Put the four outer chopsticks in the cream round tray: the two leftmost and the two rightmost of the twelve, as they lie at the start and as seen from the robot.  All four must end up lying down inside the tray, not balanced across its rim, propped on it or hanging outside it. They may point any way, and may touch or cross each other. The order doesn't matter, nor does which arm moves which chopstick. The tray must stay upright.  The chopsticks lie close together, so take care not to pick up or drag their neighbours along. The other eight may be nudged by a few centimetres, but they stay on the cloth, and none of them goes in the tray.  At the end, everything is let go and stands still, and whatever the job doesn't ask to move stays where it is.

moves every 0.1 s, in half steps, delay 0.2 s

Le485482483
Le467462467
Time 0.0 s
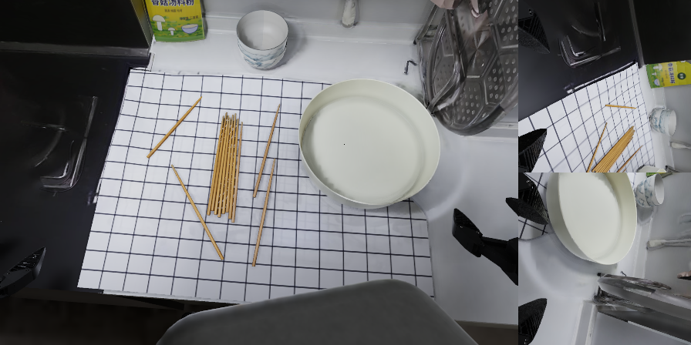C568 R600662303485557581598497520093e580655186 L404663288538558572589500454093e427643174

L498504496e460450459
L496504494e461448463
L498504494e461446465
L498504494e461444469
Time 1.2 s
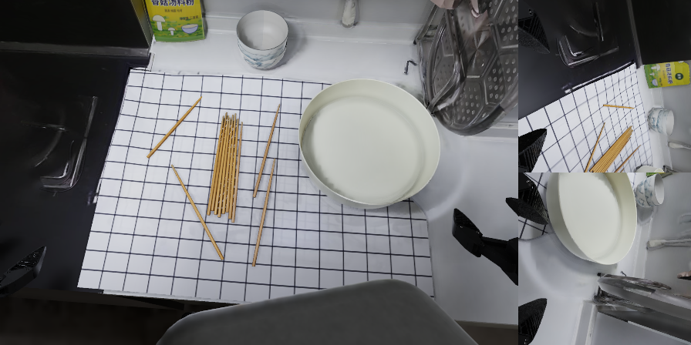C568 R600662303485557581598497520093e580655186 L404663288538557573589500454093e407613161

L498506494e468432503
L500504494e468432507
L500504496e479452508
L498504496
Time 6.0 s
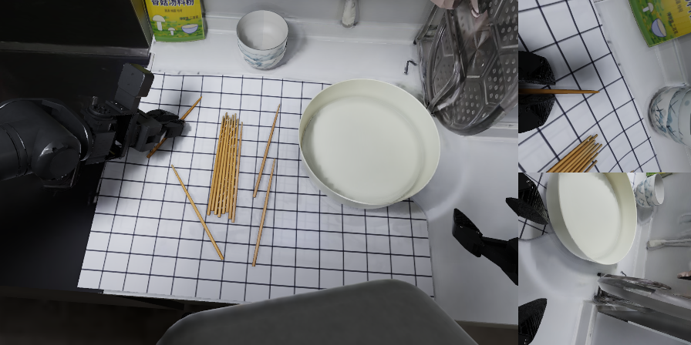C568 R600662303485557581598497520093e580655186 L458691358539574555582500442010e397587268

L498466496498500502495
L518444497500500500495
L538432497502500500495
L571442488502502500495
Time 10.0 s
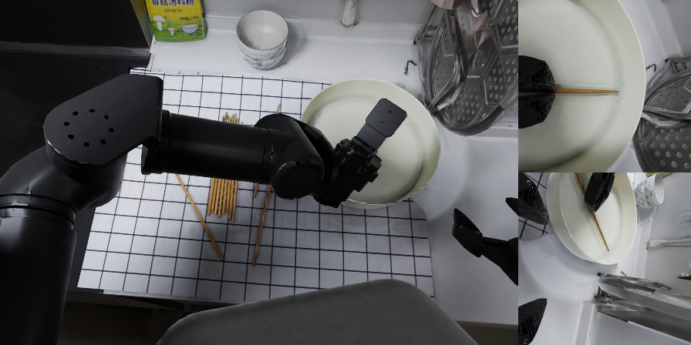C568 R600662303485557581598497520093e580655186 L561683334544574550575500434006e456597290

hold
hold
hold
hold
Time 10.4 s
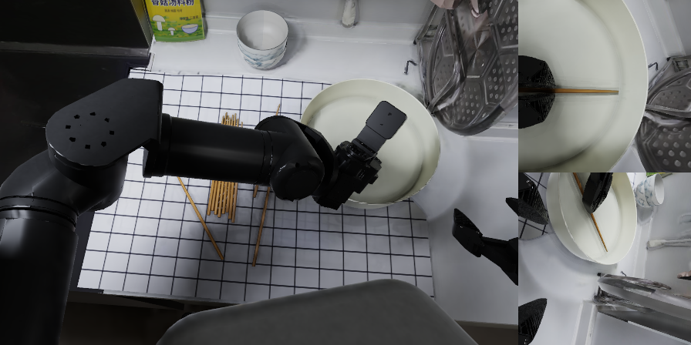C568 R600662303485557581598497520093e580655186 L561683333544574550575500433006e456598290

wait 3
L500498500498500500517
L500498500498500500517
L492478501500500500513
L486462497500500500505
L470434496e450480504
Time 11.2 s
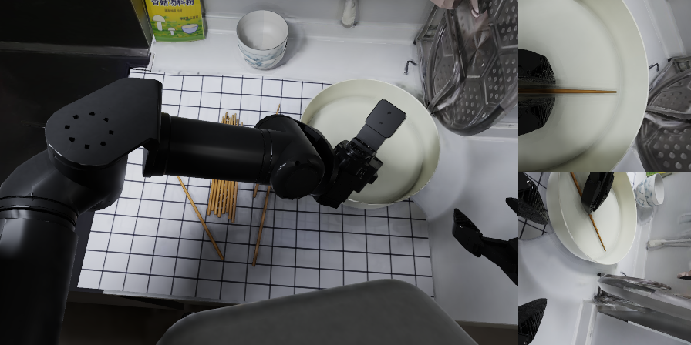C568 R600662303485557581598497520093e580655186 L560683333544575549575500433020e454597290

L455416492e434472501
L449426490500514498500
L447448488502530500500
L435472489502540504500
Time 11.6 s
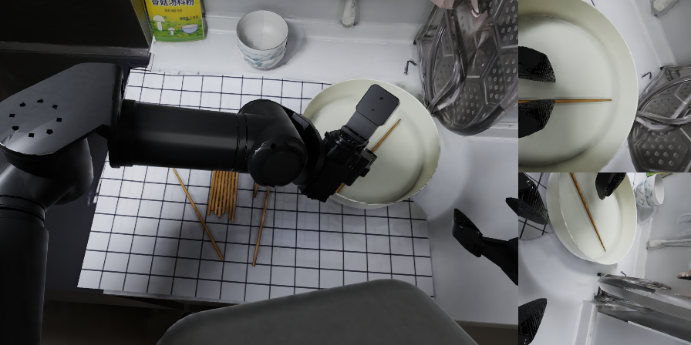C568 R600662303485557581598497520093e580655186 L553669331546575547572500430021e444592290

L431486490500548504500
L423496488500550506500
L417500489500548506500
L416504485500548506500
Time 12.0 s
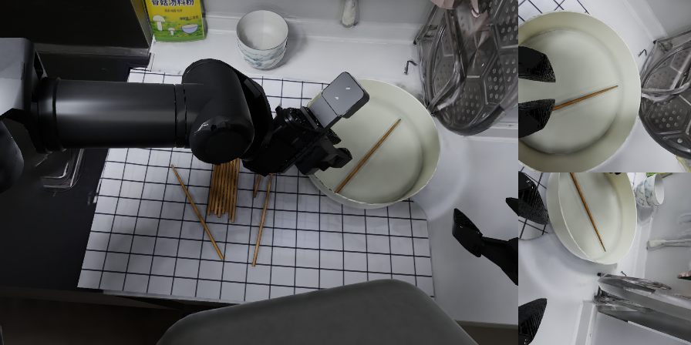C568 R600662303485557581598497520093e580655186 L540665328558576530543502410021e429583287

L412506485500548506500
L410510483500548506500
L410512483500548504500
L410518481499550506500
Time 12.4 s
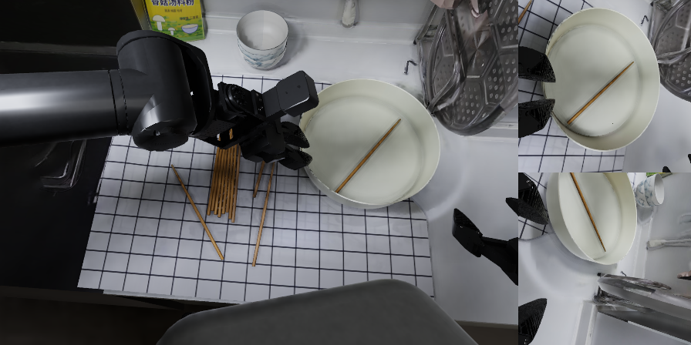C568 R600662303485557581598497520093e580655186 L523666325562578507507504400021e417579282

L406522484499548506500
L404524484498548504500
L400526484500548506500
L400530484500548506500
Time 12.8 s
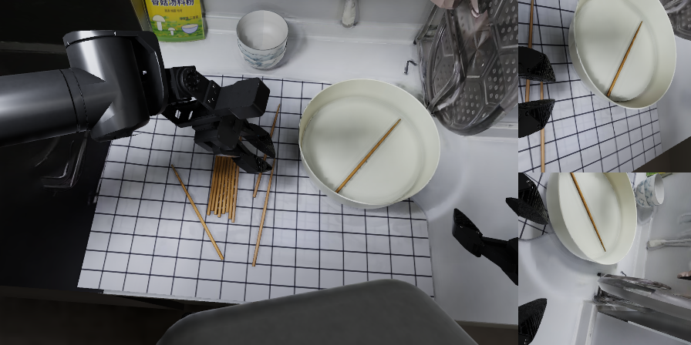C568 R600662303485557581598497520093e580655186 L502669320557580481464504407021e410580278

L402528482498548504500
L402528482499548506500
L402528484499548506500
L415526487500544504500
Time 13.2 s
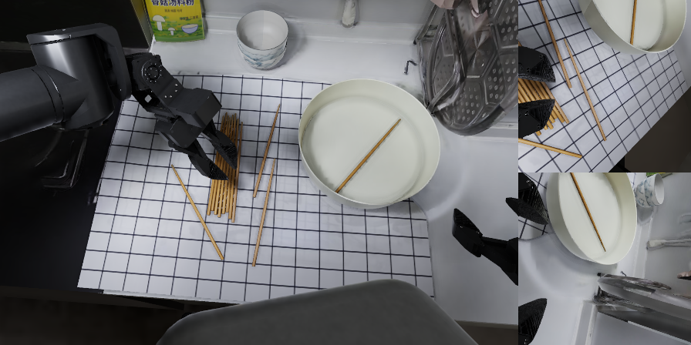C568 R600662303485557581598497520093e580655186 L484673316545582464436502423021e409584278

L425524488500538504500
L445516489498528504500
L461512495500520502500
L482506498500512500500
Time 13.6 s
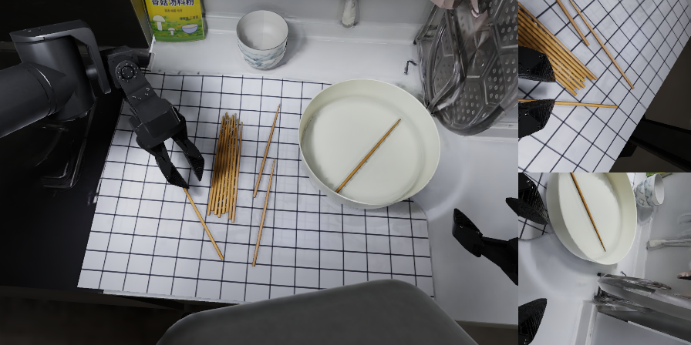C568 R600662303485557581598497520093e580655186 L468677313531583453417500444021e411589279

L496502498
hold
hold
hold
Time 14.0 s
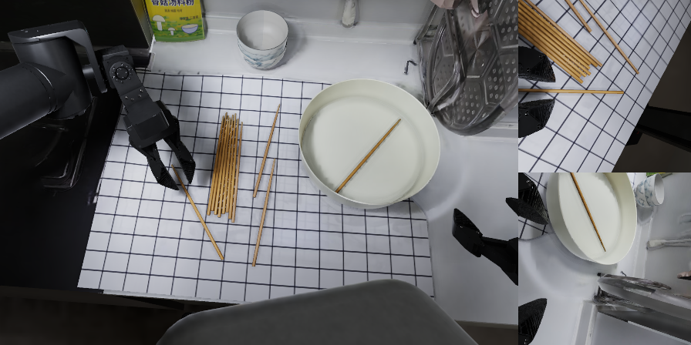C568 R600662303485557581598497520093e580655186 L466678313529583452414499449021e412590280

L509508487
L514518475
L519530458
L520536448500502502500
L518542452
L513546465
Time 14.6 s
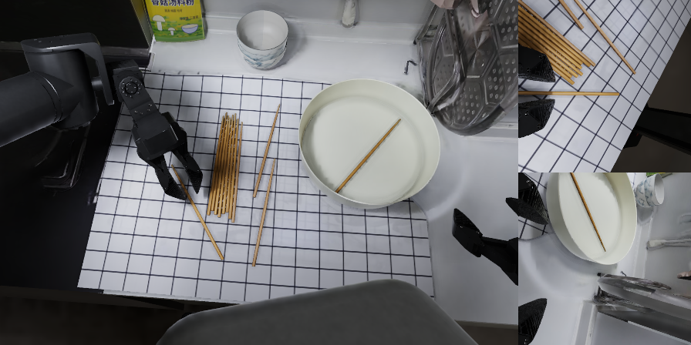C568 R600662303485557581598497520093e580655186 L470684306528583452414500449021e411591279

L504540480
L501530488
L500516496
L498508498
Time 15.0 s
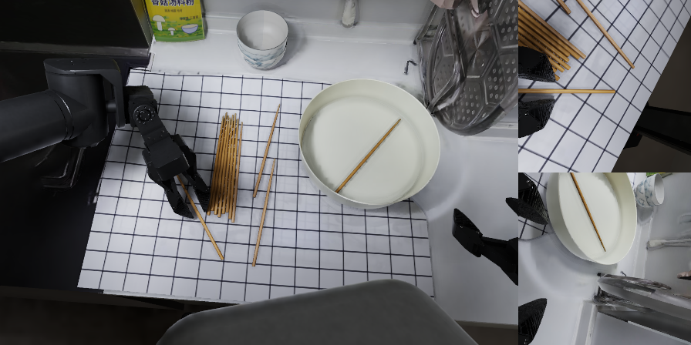C568 R600662303485557581598497520093e580655186 L472691302528583452414500450021e411592279

L498504498
hold
hold
hold
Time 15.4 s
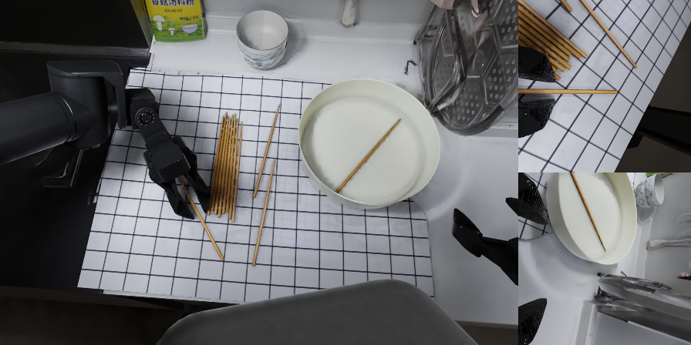C568 R600662303485557581598497520093e580655186 L472692302528583452414500450021e412593279

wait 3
L500502500500500500494
L500504500500500500494
L500502500500500500489
L498502500500500500491
L498502500500500500492
L498502500500500500494
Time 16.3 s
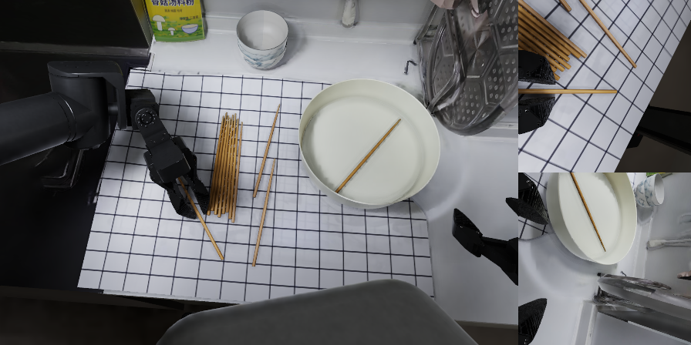C568 R600662303485557581598497520093e580655186 L472692302528583452413500450009e412593279

L498484500500500502495
L500464500500498502495
L515444509500494500495
L525438514500492500495
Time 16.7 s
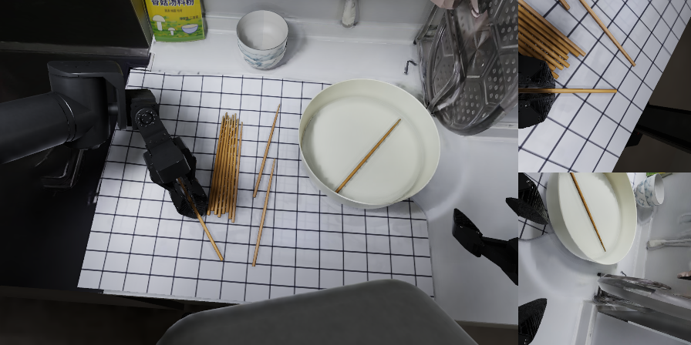C568 R600662303485557581598497520093e580655186 L473687301528583451414499449006e410590279

L544446520502476500504
L558454527502460498500
L571456528502454498500
L579454532502452500500
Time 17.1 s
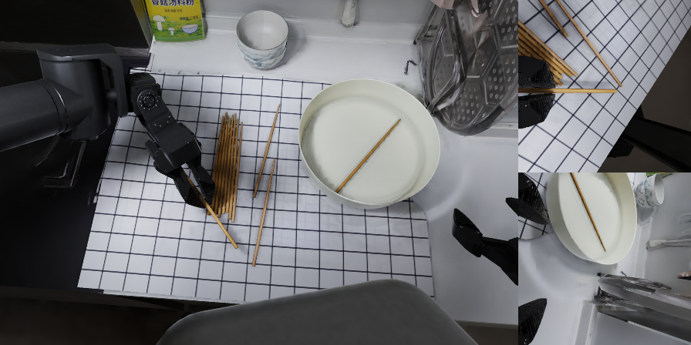C568 R600662303485557581598497520093e580655186 L483678306538583459427499431006e409583278

L587450531500454500500
L587450533502454500500
L591458533502454500500e521482512
L591462533502456500500e530488518
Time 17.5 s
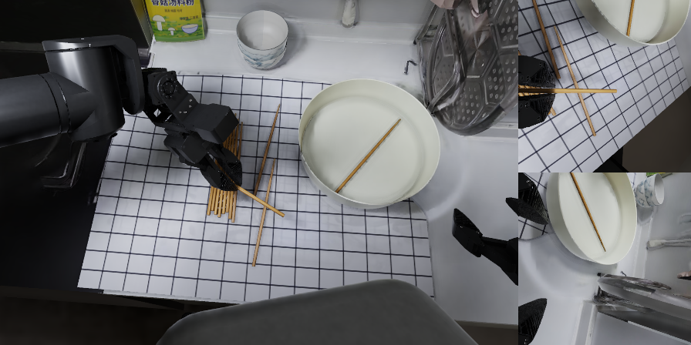C568 R600662303485557581598497520093e580655186 L498671312549583473454499411006e409578278

L591474531502456498500
L585484529502454498500
L583492527500454500500
L587494529500454500500
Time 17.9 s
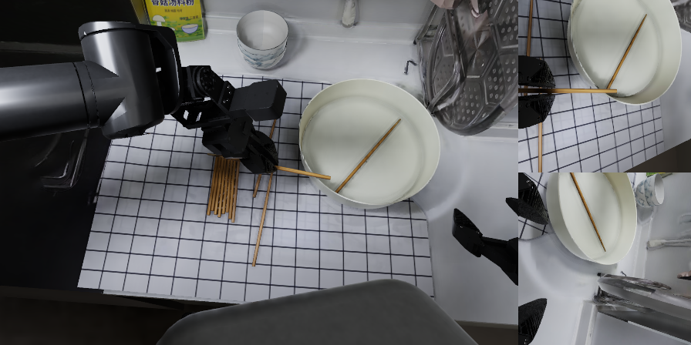C568 R600662303485557581598497520093e580655186 L517666321555583496492500400006e418576282

L591494531500454498500
L589494531500454498500
L589494533500454500500
L591494533500454498500
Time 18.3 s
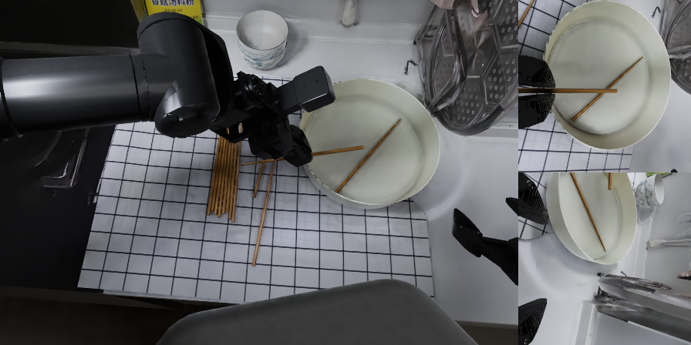C568 R600662303485557581598497520093e580655186 L532666327554583513524500403006e429579287

L591496533500454498500
L589498531500454498500
L583496527500458498500
L574496524500462498500
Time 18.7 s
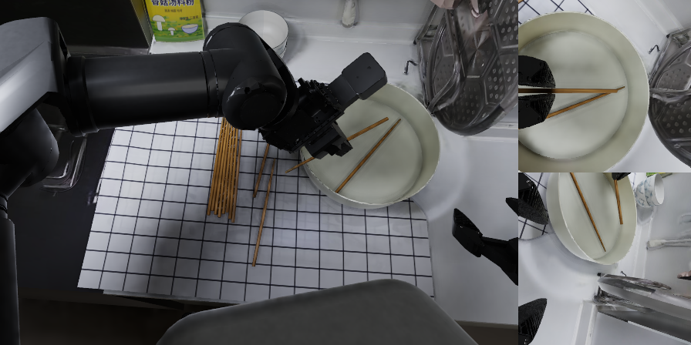C568 R600662303485557581598497520093e580655186 L549666334546583531556500417006e446584290

L560496521500470498500
L547496514500476498500
L525496508500488498500
L510498501
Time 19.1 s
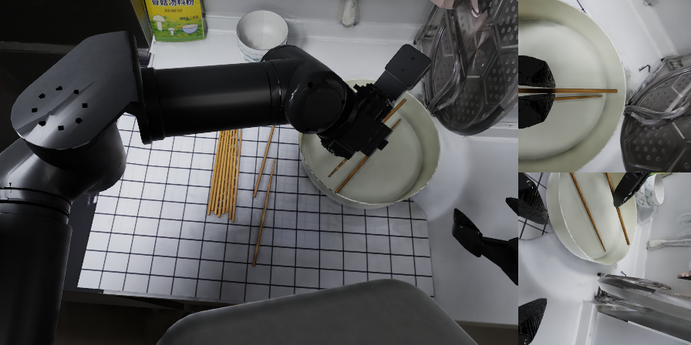C568 R600662303485557581598497520093e580655186 L561666338537583542574500433006e460588290

Le500510500
hold
hold
L500496502
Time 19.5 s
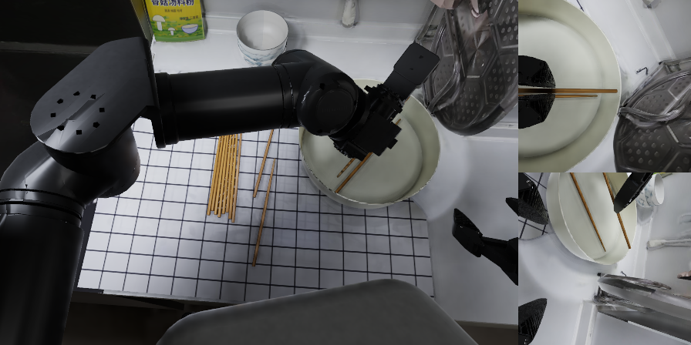C568 R600662303485557581598497520093e580655186 L562666338538583541574500433006e462589290

L500496502
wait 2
L500512502
L498528502
L498548498
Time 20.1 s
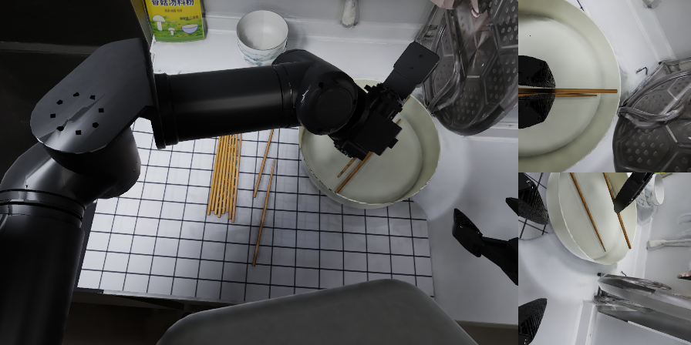C568 R600662303485557581598497520093e580655186 L562667339538583542574500433006e462591290

L498560496
L500564496498498502500
L500560498
L500546496
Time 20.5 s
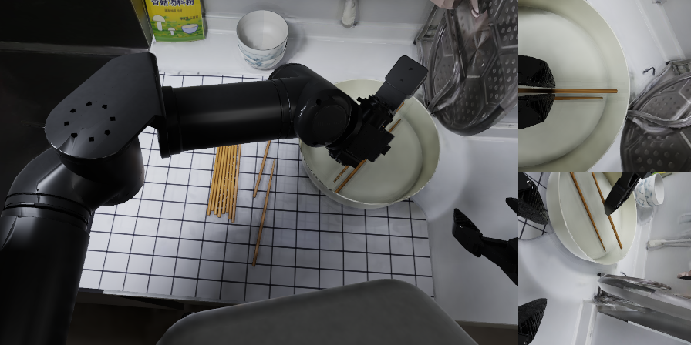C568 R600662303485557581598497520093e580655186 L562678339537583542575500434006e463596289

L498534496e501530494
L502518498e500520496
L504506496
L502498500
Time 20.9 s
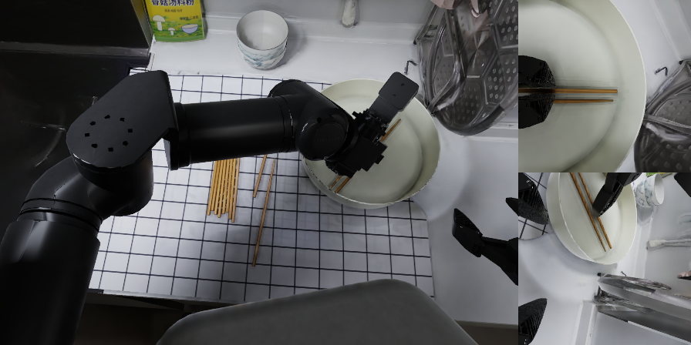C568 R600662303485557581598497520093e580655186 L561684339536583542575500434006e464599289

L504498500
L504498500
L504498500
L504498498
L502498498
L502498498
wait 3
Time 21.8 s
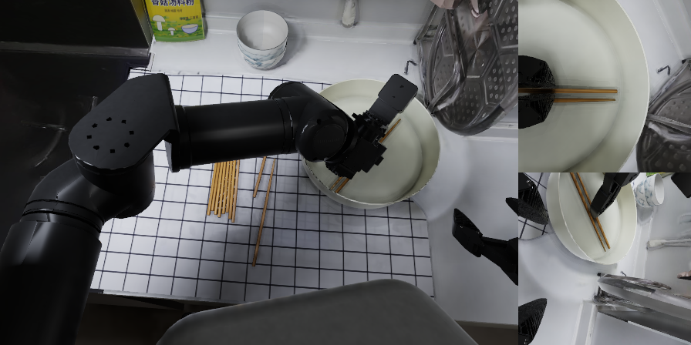C568 R600662303485557581598497520093e580655186 L562684338537583542575500434006e464600288

hold
L502496502500500500515
L502496502500500500514
L494480497500500500511
L489466489500500500505
L475438484
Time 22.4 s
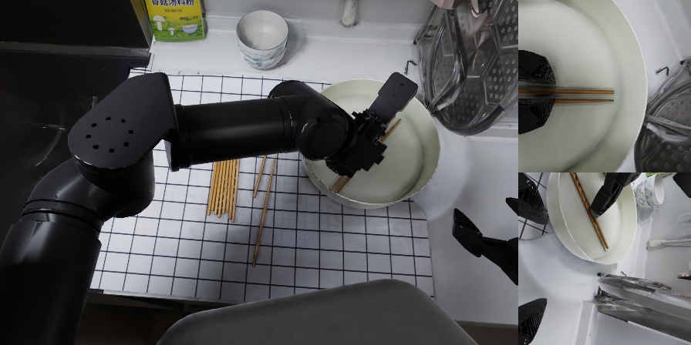C568 R600662303485557581598497520093e580655186 L561681338536583542575500434018e461598289

L464420477
L445426462500492498500
L426442450500482496500
L408474431498476494500e393534487
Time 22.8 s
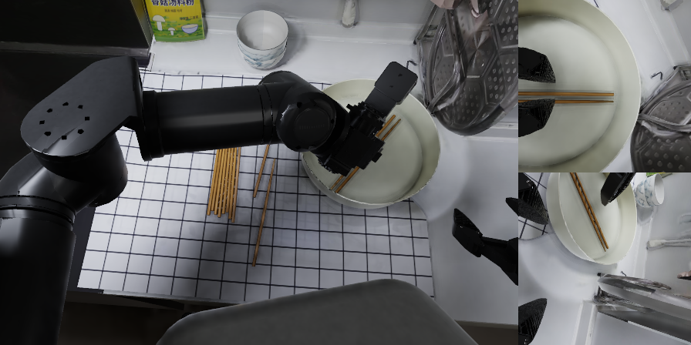C568 R600662303485557581598497520093e580655186 L553668334535583543578500437019e451596290

L399494422498470494500
L395508416496468494500
L395512416496468494500
L397528420496472496500
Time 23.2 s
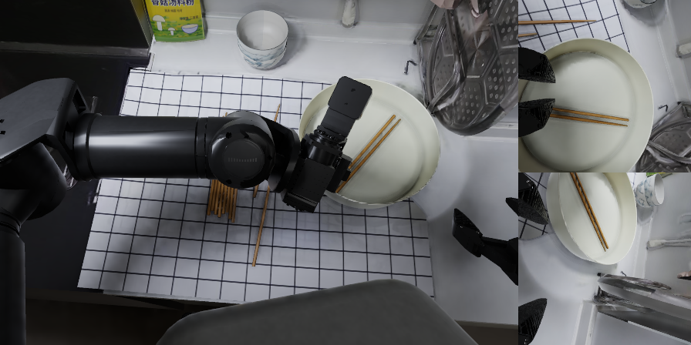C568 R600662303485557581598497520093e580655186 L533665320527582550590497456019e431602286

L401544420496476496500e420522456
L414554431496480498500e434514459
L425558438496484500500
L444548454496488500500
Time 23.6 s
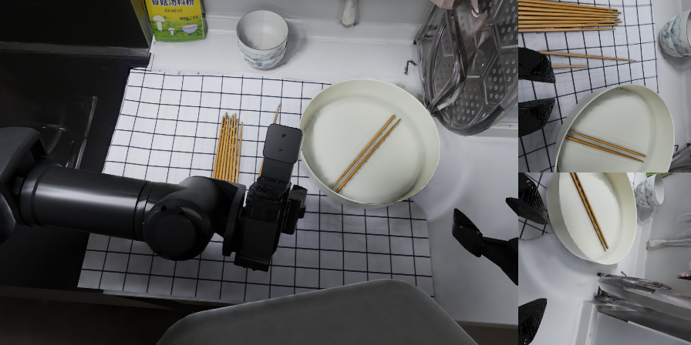C568 R600662303485557581598497520093e580655186 L513671307520582554596493474019e416608278

L459538463496492500500
L480518482
L491512489e498492502
L498504498e502490506
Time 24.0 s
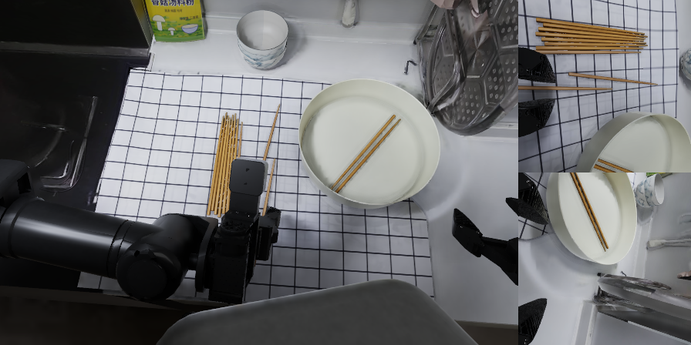C568 R600662303485557581598497520093e580655186 L504678300517583554598492481019e409611273

hold
L502502496
L502502496
L502502496
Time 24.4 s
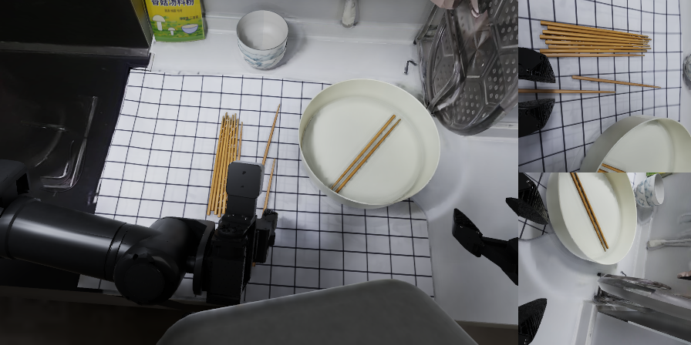C568 R600662303485557581598497520093e580655186 L504678300517583554598492481019e409611273

L502502498
L502502498
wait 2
L503512508
L505522518
L508534529
L511544535
L508548529e521502512
L506548520e519502512
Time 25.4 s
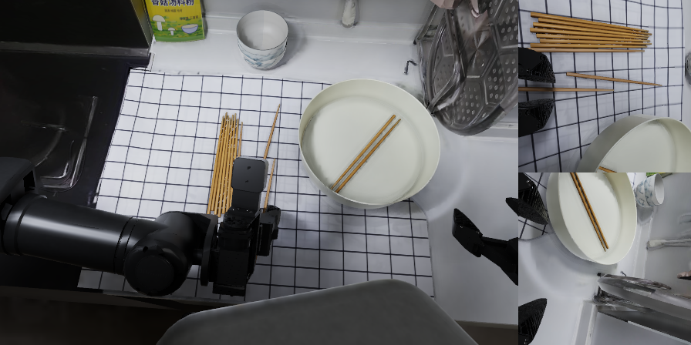C568 R600662303485557581598497520093e580655186 L506684306517582554598492481019e411612274

L503536510
L500526504
L500514500
L500506498
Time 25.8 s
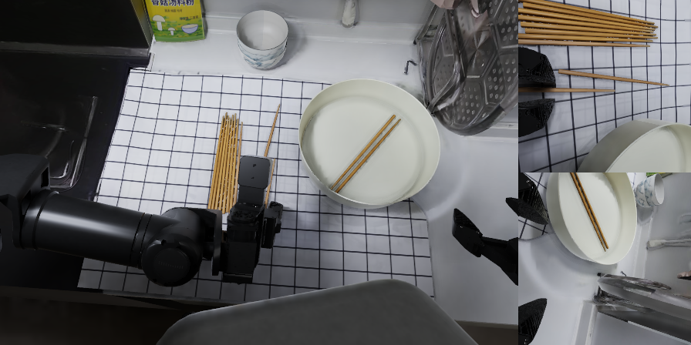C568 R600662303485557581598497520093e580655186 L507691309517583554598493481019e414613275

hold
hold
L500504498500500500494
L500506498500500500494
L500504498498500500490
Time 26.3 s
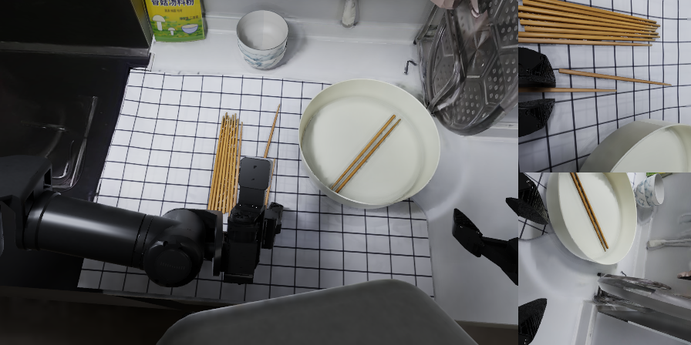C568 R600662303485557581598497520093e580655186 L507691309517582554598492481019e414613275

L498504498498500500491
L498504498500500500493
L498504498500500502495
L498486498498500500495
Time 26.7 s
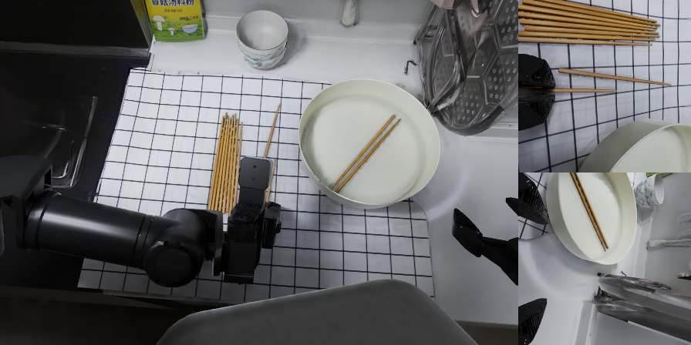C568 R600662303485557581598497520093e580655186 L508692309517582554598492481006e414613275

L498466498498500500495
L500432504502500498495
L502408506502500496504
L507398509e491440515
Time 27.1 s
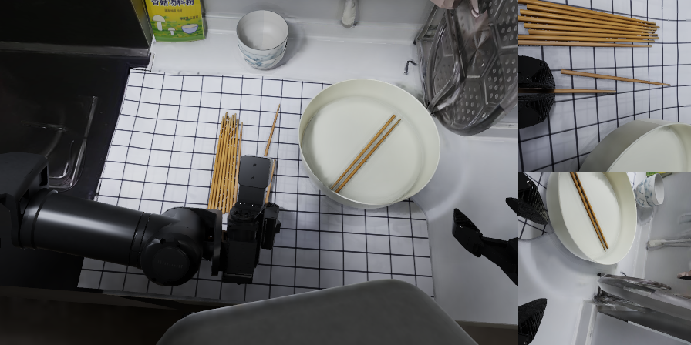C568 R600662303485557581598497520093e580655186 L507686307517583553598492481006e414609276

L511396515e498434518
L532420525504508498500
L553444534504516498500
L576472550504522502500
